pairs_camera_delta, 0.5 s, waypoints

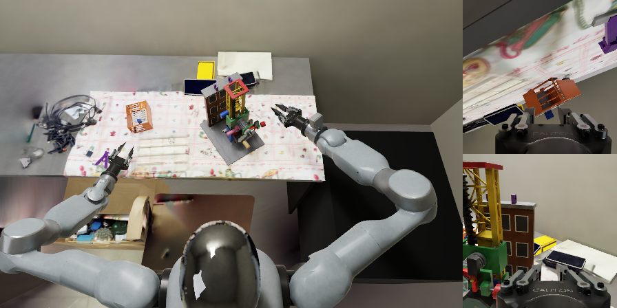R 182 -197 1212, -61 -54 58, 76 -60 25, 25. L -459 -38 1299, 22 -74 64, -88 -43 -19, 37. Camera 1221, 0 -43 -90

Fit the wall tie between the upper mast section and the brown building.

R: position x=+0 y=+0 z=+0 grip=+1 | L: position x=-130 y=+64 z=+4 rotation rx=-12.8 ry=+15.3 rz=-11.1 grip=+1
